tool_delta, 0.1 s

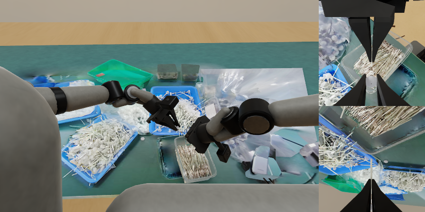R 101 469 307, -38 82 42, -59 14 -80, 1. L 59 448 335, 71 58 -40, -57 15 -81, 13. Base. Camera 621, 0 72 70, 100 0 0

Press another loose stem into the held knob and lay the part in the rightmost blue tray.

R490502498499497499499 L501505515498501499494 B500500500
